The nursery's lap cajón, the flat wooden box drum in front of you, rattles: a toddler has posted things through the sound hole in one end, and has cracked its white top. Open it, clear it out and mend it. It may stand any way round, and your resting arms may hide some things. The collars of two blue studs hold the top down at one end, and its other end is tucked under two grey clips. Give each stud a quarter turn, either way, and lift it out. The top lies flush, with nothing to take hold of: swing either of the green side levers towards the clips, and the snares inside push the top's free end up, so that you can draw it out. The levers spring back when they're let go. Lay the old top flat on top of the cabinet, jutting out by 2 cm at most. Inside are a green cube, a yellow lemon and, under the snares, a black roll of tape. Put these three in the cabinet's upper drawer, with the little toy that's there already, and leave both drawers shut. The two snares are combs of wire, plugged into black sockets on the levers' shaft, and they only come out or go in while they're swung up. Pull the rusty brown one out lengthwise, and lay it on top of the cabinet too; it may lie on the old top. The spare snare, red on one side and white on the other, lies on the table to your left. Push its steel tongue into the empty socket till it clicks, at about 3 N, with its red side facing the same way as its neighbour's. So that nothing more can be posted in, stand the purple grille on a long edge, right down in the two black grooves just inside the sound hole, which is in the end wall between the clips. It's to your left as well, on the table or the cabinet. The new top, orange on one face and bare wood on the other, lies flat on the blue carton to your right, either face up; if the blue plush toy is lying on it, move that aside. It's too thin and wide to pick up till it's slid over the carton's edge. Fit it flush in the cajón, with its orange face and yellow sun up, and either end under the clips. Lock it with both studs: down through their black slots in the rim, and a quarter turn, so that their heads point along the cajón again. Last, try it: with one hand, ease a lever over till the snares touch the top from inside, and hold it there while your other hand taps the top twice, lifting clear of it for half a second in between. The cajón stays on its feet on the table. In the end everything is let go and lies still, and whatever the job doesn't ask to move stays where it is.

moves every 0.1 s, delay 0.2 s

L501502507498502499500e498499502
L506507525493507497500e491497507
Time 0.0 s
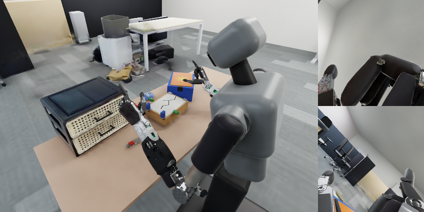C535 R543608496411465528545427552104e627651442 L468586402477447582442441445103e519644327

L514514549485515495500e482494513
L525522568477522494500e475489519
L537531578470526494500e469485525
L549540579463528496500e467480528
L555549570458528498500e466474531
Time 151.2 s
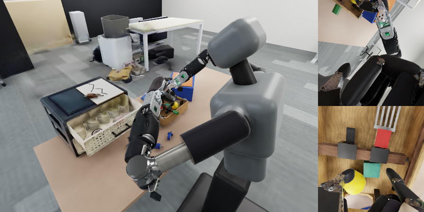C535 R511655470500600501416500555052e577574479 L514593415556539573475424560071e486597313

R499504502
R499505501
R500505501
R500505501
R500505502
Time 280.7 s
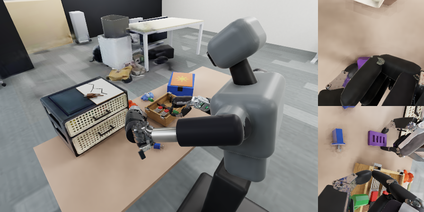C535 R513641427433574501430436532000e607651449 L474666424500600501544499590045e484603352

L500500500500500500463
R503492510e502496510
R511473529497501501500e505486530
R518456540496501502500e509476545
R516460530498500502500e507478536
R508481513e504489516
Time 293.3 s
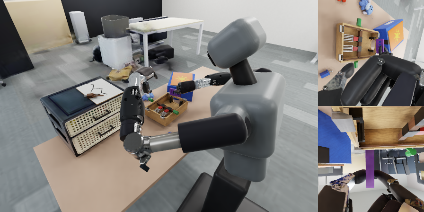C535 R524636479429546554438496422009e624611484 L491597431527571565538430560060e481597335

hold
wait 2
R501502500
R501504500501501501498
R501505500
R501506499500501501498
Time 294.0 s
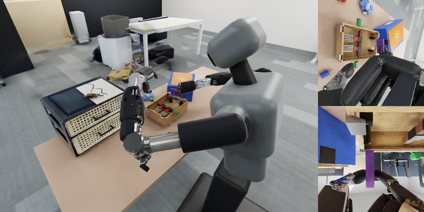C535 R525637481430546556437498422009e625611484 L491597431527571565538430560060e481597335

R500506500
R500506500501501500498
R501506499501501501498
R501506499
R501506499500501500498
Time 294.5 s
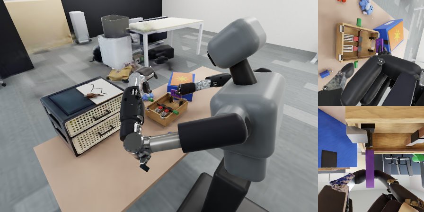C535 R525639481431544557436498424009e625612484 L491597431527571565538430560060e481597335

R501503500
R501502501
R501501501
R502500502
R501500502
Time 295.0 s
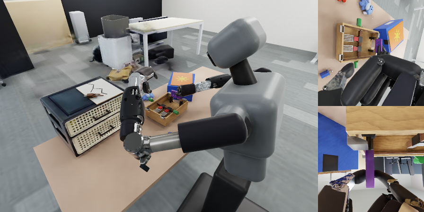C535 R526641481431544558435498424009e626613483 L491597431527571565538430560060e481597335

hold
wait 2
R501500500
R502500501
hold
hold
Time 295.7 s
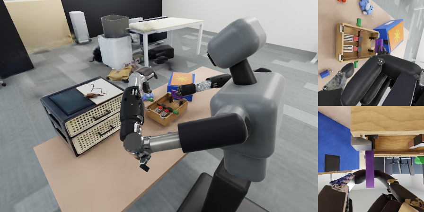C535 R526641482431544558435498424009e626613483 L491597431527571565538430560060e481597335

hold
hold
R500500500
R501500501
hold
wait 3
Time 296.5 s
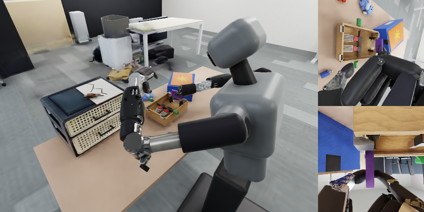C535 R527641482431543558435498424009e627612483 L491597431527571565538430560060e481597335

R500501501
R500503501
R500504501
R500505501
R501506500
R501507500
R500507501
R500506501
R499505501
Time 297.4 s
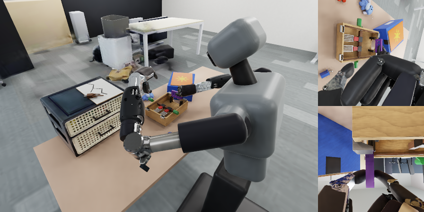C535 R526642483431543558435498424009e627613483 L491597431527571565538430560060e481597335

R498504502
R498502501
hold
hold
hold
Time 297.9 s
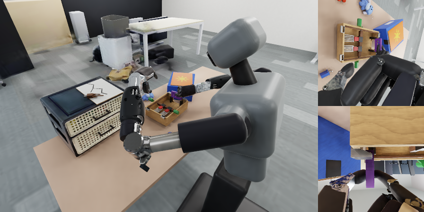C535 R526643483431544558435498424009e626613483 L491597431527571565538430560060e481597335

R498500500
R498500500
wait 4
R499500501
R498500502
hold
hold
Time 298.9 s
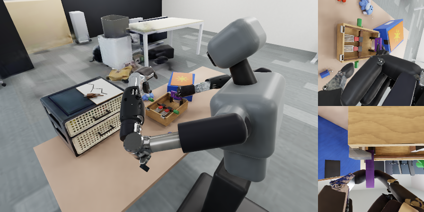C535 R526643484431544558435498424009e626614483 L491597431527571565538430560060e481597335

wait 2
R500501500502500502498
R501502499503500504498
R502503498503500504498
R502503498503500503498
R502503498503500503498
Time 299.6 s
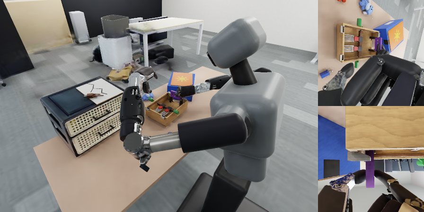C535 R525643484430538560435498424009e626614483 L491597431527571565538430560060e481597335

R502503498503500504498
R502503498503500504498
R502504498503500503498
R501505499
R501505499
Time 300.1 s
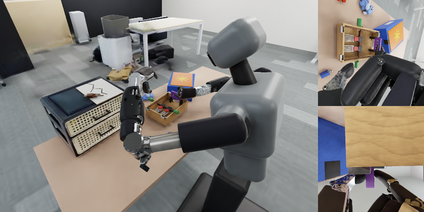C535 R526644483428532561435498424009e627615482 L491597431527571565538430560060e481597335

R501504500
R500504500
R500505500
R500505499
R501503499
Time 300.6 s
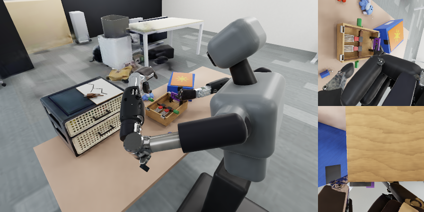C535 R526647483428531562435498424009e627616482 L491597431527571565538430560060e481597335

hold
hold
hold
R500500500501500501522
R500499500500500500522
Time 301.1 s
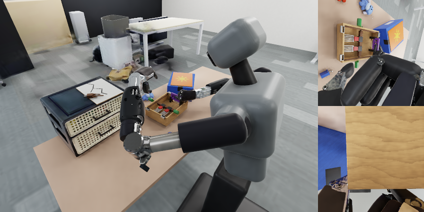C535 R526648483428531562435498424009e627617481 L491597431527571565538430560060e481597335

R500500500500500500510
R500499500500500500505
hold
hold
hold
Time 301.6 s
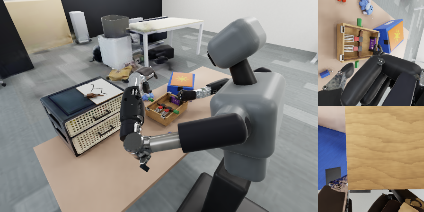C535 R526648483428531562435498424017e627616482 L491597431527571565538430560060e481597335

R500480500
R500460500
R499470500
R499491500
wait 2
R499498503501500499500e499497501
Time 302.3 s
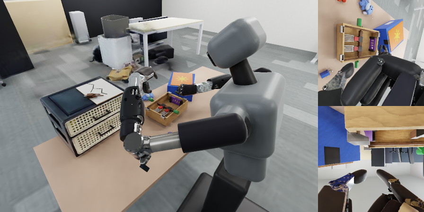C535 R526638483428531562435498424017e627611483 L491597431527571565538430560061e481597335

R497492512502502496500e496491505
R495482525502504492500e492482508
R494470534503505490500e489473511
R495457540504507490500e489466511
R498446541503508490500e491463509
R503438539501508491500e494462506
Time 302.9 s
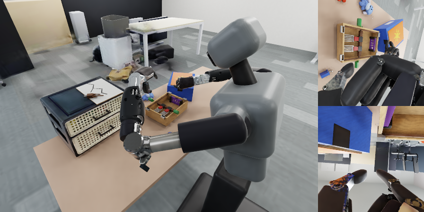C535 R524629493436538567431509428017e625604486 L491597431527571565538430560061e481597335

R508433534500508493500e498463503
R511434526499507496500e501466500
R513442518499505498500e503472499
R512454512499503498500e504480498
R508472507e502488498
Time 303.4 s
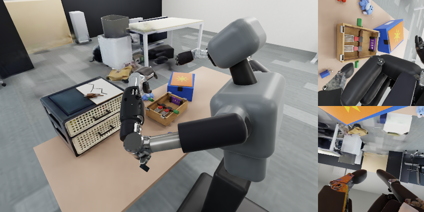C535 R529595510452548573424519438017e623585488 L491597431527571565538430560061e481597335

R503489504e501495499
R501498502
hold
hold
hold
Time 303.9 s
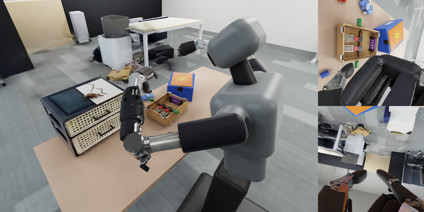C535 R531588512453549574424520439017e623581488 L491597431527571565538430560061e481597335

R501503501498501500500e500500500
R500510503495502498500e498500500
R500520506491503495500e495501501
R499528506487503494500e492502502
R499536507484505492500e491502502
R501541508481506491500e488501502
R503542508480507491500e487501502
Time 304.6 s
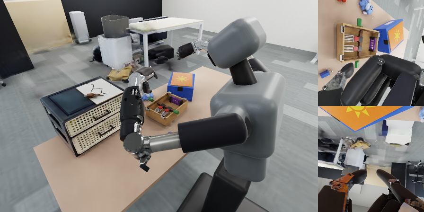C535 R531600515462566565422514440017e621581488 L491597431527571565538430560061e481597335

R504543507479509490500e486501502
R505542507479510490500e484501502
R507538508480512491500e484500501
R508534509480513492500e484499501
R508529510482513493500e483499500
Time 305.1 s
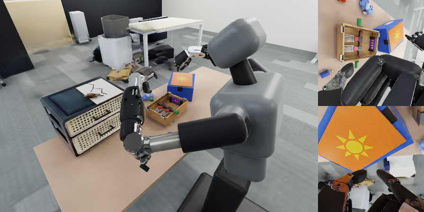C535 R534622518485592537414506450017e614582489 L491597431527571565538430560061e481597335

R507522511484514494500e483499500
R506516511486514495500e483498499
R504511512489513497500e485498499
R503506513492512498500e486498499
R502503513493511499500e487498498
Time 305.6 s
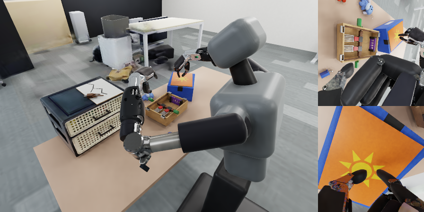C535 R537632523499599512405502470017e606581489 L491597431527571565538430560061e481597335

R500500511495510500500e489498498
R500498510497508501500e491498499
R499497507498505501500e493498499
R499498504e495499499
Re497500500
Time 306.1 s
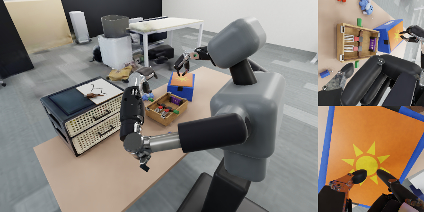C535 R538633529500600501401500488017e601580488 L491597431527571565538430560061e481597335

hold
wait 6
R500500500500501500513
R500500500500501500513
R500500500500500500508
R500500500500500500505
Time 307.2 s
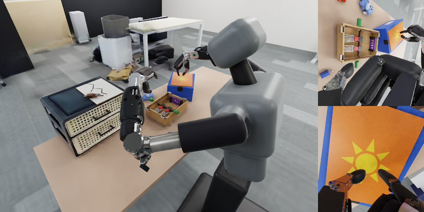C535 R538633530500600501401500489025e600580488 L491597431527571565538430560061e481597335

R500500500500500500505
hold
R500502500
R500503499
R500505499
R500506499
R500506499
R500506499
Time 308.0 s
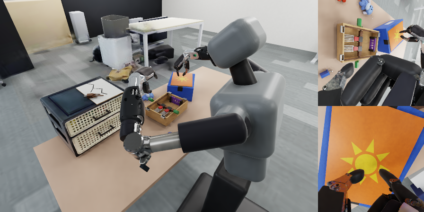C535 R538634529500600501401500489026e600580488 L491597431527571565538430560061e481597335

R501506499
R501505499
R501505499
R501506499
R501505499
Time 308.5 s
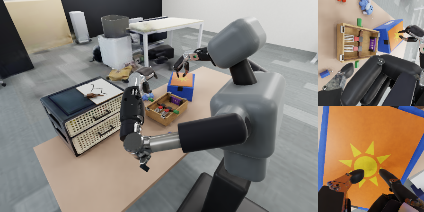C535 R538636529499600501401499489026e600581488 L491597431527571565538430560061e481597335

R500505499
R500506499
R500506500
R501506500
R501506500
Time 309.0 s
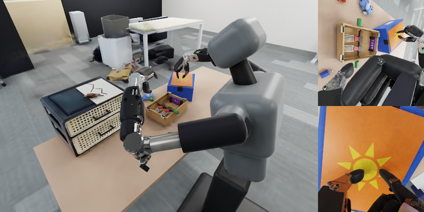C535 R538638529499600500401500489026e600581488 L491597431527571565538430560061e481597335

R501506500
R500500500
hold
R500500500
hold
